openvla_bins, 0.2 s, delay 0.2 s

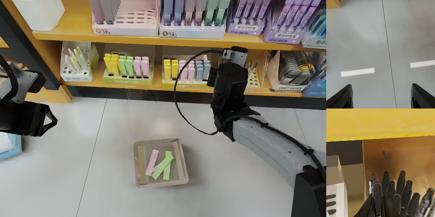R 208 -143 611, 30 -72 63, 95 22 -19, 9. L -293 26 458, 8 14 99, 98 15 -10, 59. Camera 678, 0 -53 -85

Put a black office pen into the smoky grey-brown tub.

128 127 127 127 128 128 8 128 128 128 128 128 128 156
